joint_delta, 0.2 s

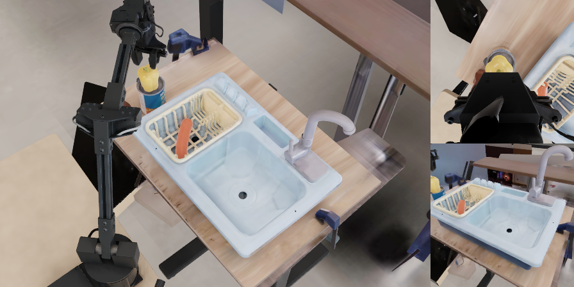R joints 44 28 -39 -1 99 11, 297 280 143, 0 0 -100, 54 -84 0, 26. Camera -91 -423 943, 37 44 -82, 77 -64 0

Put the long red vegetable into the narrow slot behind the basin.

R455403647498448412499
